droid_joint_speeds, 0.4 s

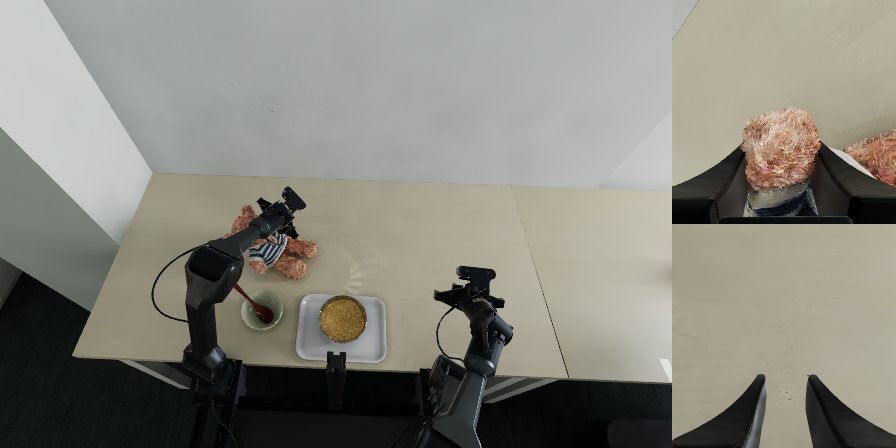R joints -26 40 -27 27 44 -37, 208 -335 193, 69 -4 -72, -7 -100 -2, 25. L joints -23 113 -79 35 42 -6, 458 195 107, 50 21 -84, -51 -71 -48, 36. Camera -179 -21 1050, 56 2 -83, 5 -100 1

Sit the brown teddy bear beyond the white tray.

[-0.05, 0.01, 0.00, 0.06, 0.03, -0.08, 0.74, 0.00, -0.08, -0.13, -0.12, 0.17, 0.16, 1.00]
